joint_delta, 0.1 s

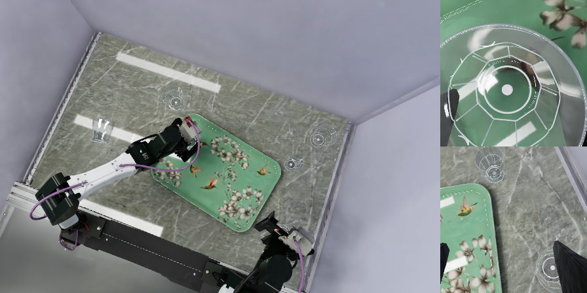R joints -12 49 61 -38 5 6, 269 -369 286, 86 -26 -44, -31 -95 -6, 86. L joints -35 114 79 -8 -1 -1, 429 14 78, 62 -40 -68, -55 -84 -1, 79. Camera 281 -163 1121, 16 6 -99, 35 -94 0

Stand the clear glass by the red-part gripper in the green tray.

L486535512532509505459
